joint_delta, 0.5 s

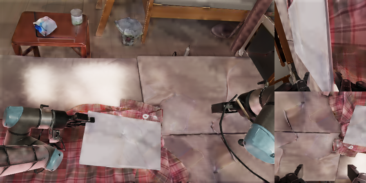R joints 46 -126 111 -95 -71 -42, 376 -422 417, 47 1 -88, -3 100 0, 87. L joints 61 -64 126 -202 -131 -43, 499 47 146, 20 -85 -49, 20 52 -83, 55. Camera -7 1 993, 62 -17 -77, -10 -99 13

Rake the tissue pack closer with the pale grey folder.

L525489487486445479488
